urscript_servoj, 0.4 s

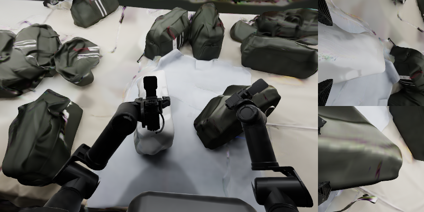R joints -37 -18 16 -69 -69 23 -76, 618 -398 221, 39 -57 -72, -82 -57 0, 59. L joints -28 18 -28 -113 84 50 86, 540 114 323, 72 12 -68, 18 -98 1, 95. Camera 143 36 957, 49 6 -87, 11 -99 0
servoj([-0.6400, -0.3124, 0.2855, -1.2092, -1.2085, 0.4055, -1.3212]) # right
rq_move(96) # right
servoj([-0.4803, 0.3186, -0.4894, -1.9756, 1.4713, 0.8689, 1.5064]) # left
rq_move(0) # left

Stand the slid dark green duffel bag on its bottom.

servoj([-0.6429, -0.3113, 0.2869, -1.2077, -1.2085, 0.4055, -1.3199]) # right
rq_move(252) # right
servoj([-0.4185, 0.4391, -0.3867, -2.0700, 1.5599, 0.9007, 1.4929]) # left
rq_move(1) # left
